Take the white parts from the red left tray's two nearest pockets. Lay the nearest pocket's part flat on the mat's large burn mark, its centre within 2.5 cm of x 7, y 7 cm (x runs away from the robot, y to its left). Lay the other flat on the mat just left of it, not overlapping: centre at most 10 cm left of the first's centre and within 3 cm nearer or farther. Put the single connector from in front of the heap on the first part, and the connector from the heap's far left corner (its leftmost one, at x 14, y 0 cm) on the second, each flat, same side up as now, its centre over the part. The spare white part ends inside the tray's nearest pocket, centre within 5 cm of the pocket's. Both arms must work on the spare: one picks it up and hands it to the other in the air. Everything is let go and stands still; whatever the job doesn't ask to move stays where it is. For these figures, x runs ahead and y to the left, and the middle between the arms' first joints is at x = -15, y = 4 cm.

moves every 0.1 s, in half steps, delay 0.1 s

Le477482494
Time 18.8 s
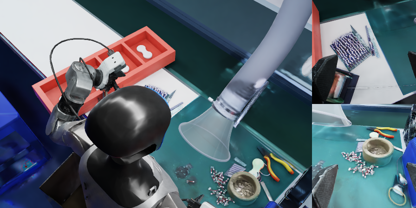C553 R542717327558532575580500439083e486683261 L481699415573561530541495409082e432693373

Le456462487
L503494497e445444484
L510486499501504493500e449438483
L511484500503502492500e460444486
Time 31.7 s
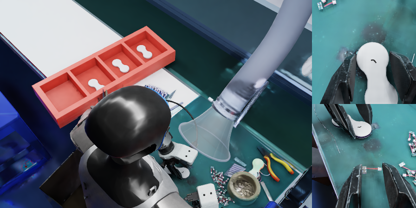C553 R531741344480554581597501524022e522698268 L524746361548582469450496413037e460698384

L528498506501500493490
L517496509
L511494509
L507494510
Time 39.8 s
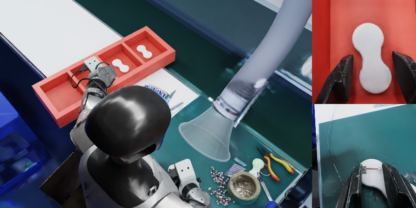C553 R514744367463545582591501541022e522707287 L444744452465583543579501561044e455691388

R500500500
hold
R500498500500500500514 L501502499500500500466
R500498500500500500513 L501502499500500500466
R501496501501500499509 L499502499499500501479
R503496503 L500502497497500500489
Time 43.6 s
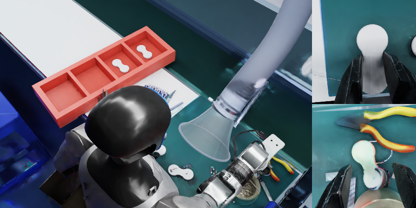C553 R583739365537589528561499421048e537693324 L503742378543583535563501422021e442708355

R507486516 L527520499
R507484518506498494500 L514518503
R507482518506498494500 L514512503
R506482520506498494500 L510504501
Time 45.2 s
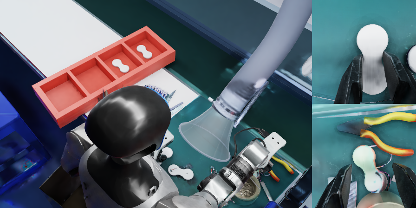C553 R584737367538588529561500421048e538692325 L506746378543583535563500423021e445709356

L500498500500500500527
L500498500500500500527
L500500500500502500519
hold
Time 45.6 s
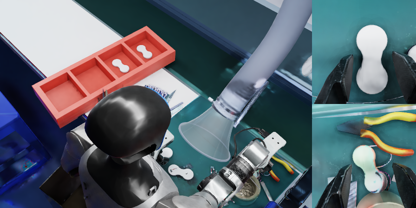C553 R584737367538588529561500421048e538692325 L507746378543583535563500423045e445709356

hold
hold
hold
R503508506501506499500 L497494500
R504516510503510497500 L497486497
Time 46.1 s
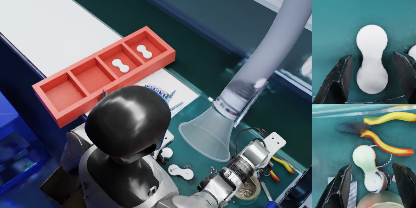C553 R584738367538588529561500421048e538692326 L506746378543583535563500422046e445709356

R507524518504514496500 L499476493503500497500
R508528523503516494500 L501472487501504496500
R506530520503512494500 L510468482504508490500
R503530514501508496500 L517468477506512489500
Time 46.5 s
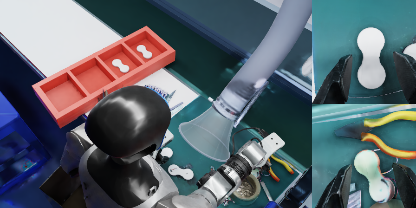C553 R585743370542587527554500416048e537691328 L507742377545581537562501421046e445709356

R501524510 L524468473507516484500
R500522508 L526470475510516484500
R503516506 L531476472511520480494
R504512504 L537482466513522479494
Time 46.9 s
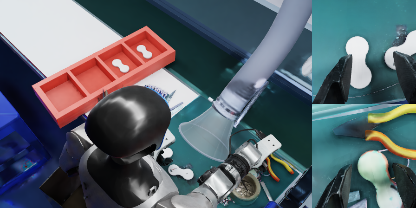C553 R584747371543586526552500415048e538689328 L510737373555576536555500416046e444709356

R501506504 L544490465514526475492
R500504500 L554496461514528472495
R499504499 L555506465514528469495
R499504499 L558510465513528468500
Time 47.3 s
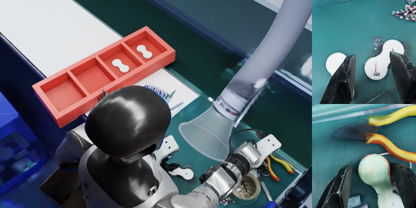C553 R585747372544586527552499415048e539688329 L518735368570564532541500409037e442707359

R499504499 L557514469511530469500
R497504497 L560514472510530470500
R497504497 L558516479509532472500
R497502497 L558516485506534475500
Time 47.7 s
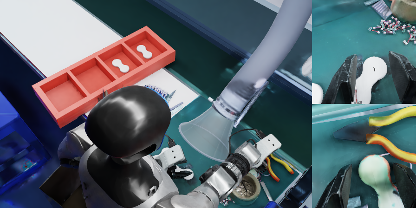C553 R585747372545585527552499415048e539688329 L528738363585548521525500403036e444707362

R497504497 L555514493504538484500
R499502499 L552514502503540494500
L538516510501538507500
L525518517499536516500
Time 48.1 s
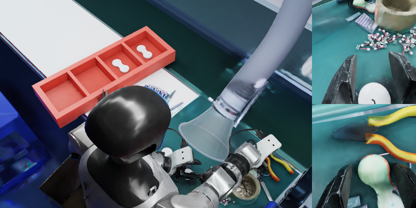C553 R585747372545585527552499415048e539688329 L539740363592540499498502400036e451707368

L510518521498532521500
L504516524498526521500
L500510520499518516500
L501506516499510510500
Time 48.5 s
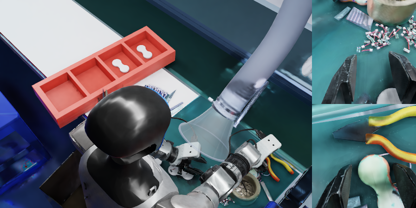C553 R585747372545585527552499415048e539688329 L541742365585549484481501402036e456705375

L501502513
L503498511
L503496511
L506494511
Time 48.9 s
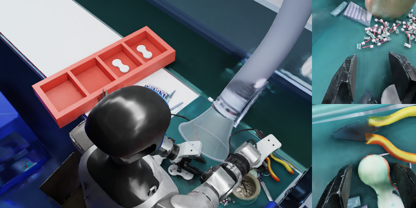C553 R585747372545585527552499415048e539688329 L540743365583552480477500403036e457704376

L504494510
L504496507
hold
hold
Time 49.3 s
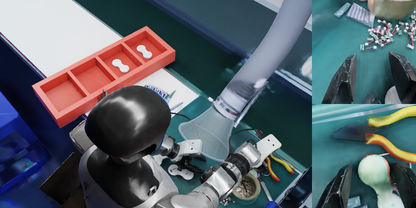C553 R585747372545585527552499415048e539688329 L541743366583552481478500402036e458704377

hold
hold
R499502499500500503494 L506506500500496500500
R497500500500500503494 L511514500500492500500
R497500497499500501478 L516518499501492501500
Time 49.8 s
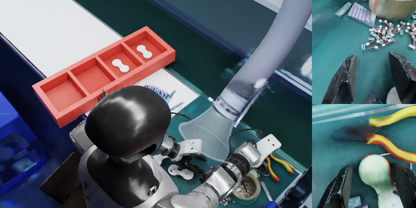C553 R585747372544586527553499415043e539688329 L541744366583552482480499402036e459704376

R500500497500500500481 L517518497501492501500
R500500500500500500488 L514518497
R500500500500500500488 L511518497
R500500500500500500488 L510512496
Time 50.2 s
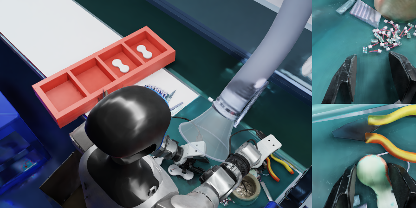C553 R585747371544586526552499415037e539688329 L544746366584553486484498401036e461706374

L507510496
L503508494
L500506494
L497506494
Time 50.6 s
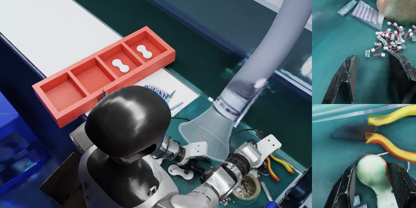C553 R585747371544586526552499415037e539688329 L545747367584552486485499401035e462706374

L497506494
L497506494
L497506494
L496506496
L497506497
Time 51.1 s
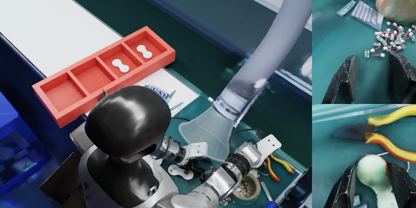C553 R585747371544586526552499415037e539688329 L546747367584552486484500401035e463706374

L497504497
L497504500
L497504500
L497504500
L497504500
hold
L499502499
L499500499
L499500499500500500482
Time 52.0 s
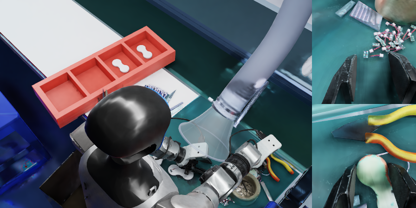C553 R585747371544586526552499415037e539688329 L546747366584552486484500401035e463706374

L499500499500500500482
L499500499500500500489
L499500501500500500494
L499500501500500500494
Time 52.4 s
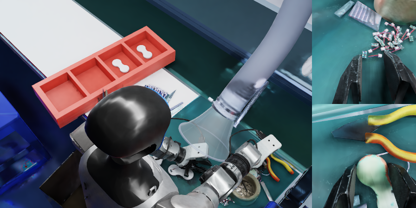C553 R585747371544586526552499415037e539688329 L546747366584552486483500401023e462706374

L500500500500500500494
R494498506500492500490 L497494500500500500504
R489498511500484500490 L496488501
R484494518500472500490 L490482501
R481490524500466500490 L487478504
R490472518500470500490 L490470499497496489500
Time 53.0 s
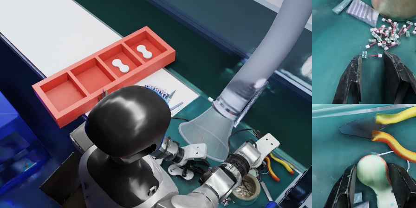C553 R583747373540586530560500420037e538689328 L543747365583554485482500402023e461706374

R503456511501476499490 L497464494497492480500
R513430504501480496490 L497460486496488470500
R514416500501480496490 L499454484497486466500
R508412500513480501490 L483456491500486469500
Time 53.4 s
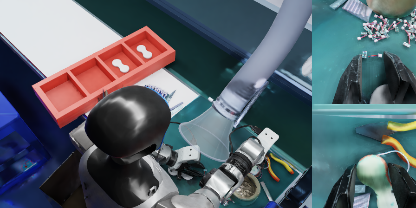C553 R583739374534587536572501431037e540689326 L539745362587548488488498401023e454706371

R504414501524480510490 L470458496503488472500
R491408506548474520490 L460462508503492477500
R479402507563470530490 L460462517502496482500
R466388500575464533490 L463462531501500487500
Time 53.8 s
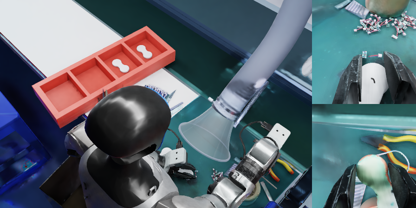C553 R583728372523582553578517439037e544690321 L531744362591541493493499400023e446705369

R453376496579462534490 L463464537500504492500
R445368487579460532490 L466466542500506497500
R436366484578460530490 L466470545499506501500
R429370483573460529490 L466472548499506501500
